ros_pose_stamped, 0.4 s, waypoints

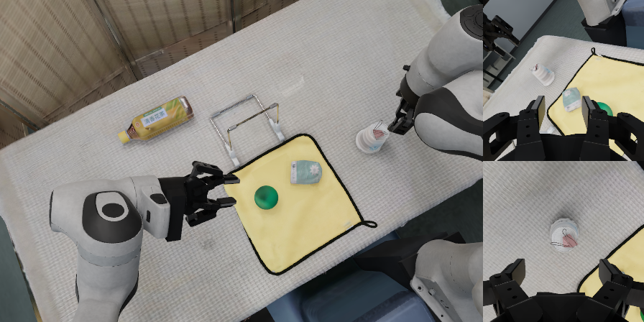R 374 -265 210, -1 0 -100, -71 70 0, 80. L 374 152 230, -22 -85 -47, -64 49 -59, 41. Camera 233 195 1018, 23 -12 -97, -44 -90 0
right_pose: {position: {x: 0.3737, y: -0.2650, z: 0.2100}, orientation: {x: 0.387, y: -0.922, z: 0.000, w: 0.004}}
right_gripper: {position: 0.0800}
left_pose: {position: {x: 0.3736, y: 0.1515, z: 0.2303}, orientation: {x: 0.246, y: -0.822, z: 0.440, w: 0.267}}
left_gripper: {position: 0.0408}

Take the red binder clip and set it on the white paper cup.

finished: true
